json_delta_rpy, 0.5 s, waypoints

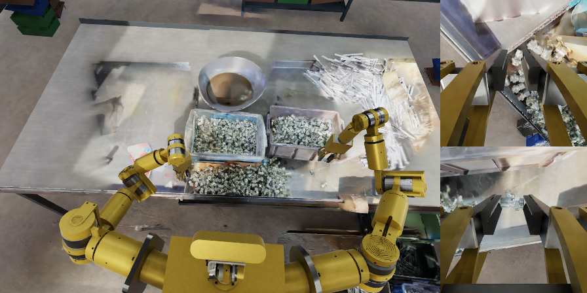R 520 -464 170, 10 -2 -100, -14 -99 1, 30. L 404 217 77, -1 -1 -100, 83 -56 0, 18. Camera -91 15 1313, 49 3 -87, 8 -100 1

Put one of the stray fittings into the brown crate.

{"right": {"position": {"x": 146.6, "y": -35.0, "z": 1.2}, "rotation": {"roll": -0.6, "pitch": -7.4, "yaw": 6.2}, "grip": 0.00}, "left": {"position": {"x": -16.2, "y": -40.5, "z": -0.9}, "rotation": {"roll": 0.1, "pitch": -0.7, "yaw": 5.8}, "grip": 0.21}}
